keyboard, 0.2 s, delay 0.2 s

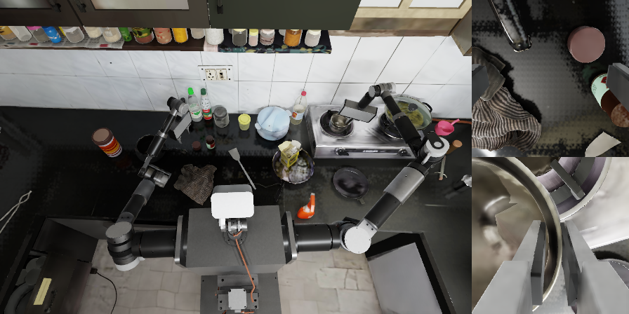R 582 1077 826, 3 98 19, 94 4 -34, 8. L -320 1174 806, 0 100 0, 48 0 88, 67. Camera 1358, -2 87 50, 100 2 0

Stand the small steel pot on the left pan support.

R> d16 f7 w28 q1 x8 L> x1
